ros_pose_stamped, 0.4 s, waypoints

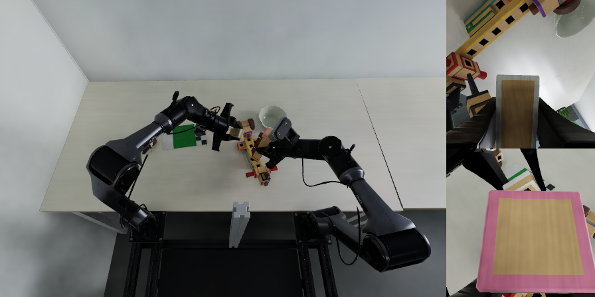R 219 -108 243, 38 69 -62, 84 -54 -9, 31. L 276 -20 234, 10 -69 -71, 87 -29 41, 31. Camera -170 16 934, 48 1 -88, 2 -100 0
right_pose: {position: {x: 0.2188, y: -0.1080, z: 0.2429}, orientation: {x: -0.800, y: -0.412, z: -0.362, w: 0.245}}
right_gripper: {position: 0.0313}
left_pose: {position: {x: 0.2756, y: -0.0205, z: 0.2344}, orientation: {x: 0.789, y: 0.484, z: -0.148, w: 0.349}}
left_gripper: {position: 0.0309}

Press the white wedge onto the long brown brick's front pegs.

right_pose: {position: {x: 0.2000, y: -0.1121, z: 0.2309}, orientation: {x: -0.703, y: -0.580, z: -0.381, w: 0.154}}
right_gripper: {position: 0.0000}
left_pose: {position: {x: 0.2030, y: -0.0484, z: 0.2686}, orientation: {x: 0.707, y: 0.540, z: -0.270, w: 0.368}}
left_gripper: {position: 0.0000}
